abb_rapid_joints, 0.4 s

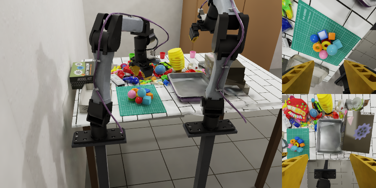R joints -12 78 98 -84 -6 -11, 275 -272 305, 45 1 -89, 1 -100 -1, 93. L joints -37 103 90 -75 1 24, 270 25 140, 1 -4 -100, -87 -50 1, 66. Camera -756 165 603, 87 -12 -48, -13 -99 0
T_ROB_R: MoveAbsJ [-11.9,77.6,98.0,-84.0,-5.9,-11.1], vmax, fine, tool0;
T_ROB_R: g_MoveTo 93.0;
T_ROB_L: MoveAbsJ [-36.9,103.0,90.0,-75.0,1.2,23.6], vmax, fine, tool0;
T_ROB_L: g_MoveTo 66.2;

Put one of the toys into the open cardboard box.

T_ROB_L: MoveAbsJ [-37.4,103.8,86.6,-73.5,0.4,25.0], vmax, fine, tool0;
T_ROB_L: g_MoveTo 66.5;
